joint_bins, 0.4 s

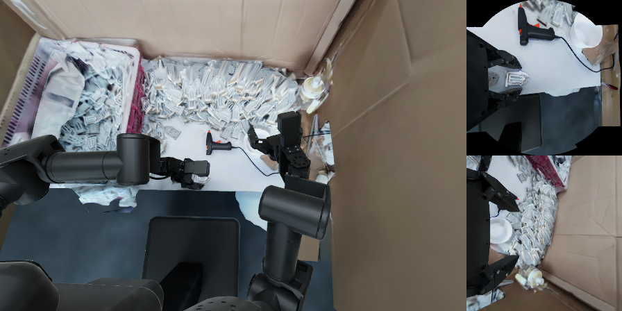R joints 4 -20 -20 -139 -2 76 37, 476 -336 213, 79 21 -58, 27 -96 2, 108. L joints -57 17 -86 -104 41 70 -12, 311 -102 10, 0 -37 -93, -100 -2 0, 56. Camera 200 -234 802, 26 1 -97, 6 -100 0

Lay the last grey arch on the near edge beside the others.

128 128 128 128 128 128 128 255 128 128 128 128 128 128 128 136
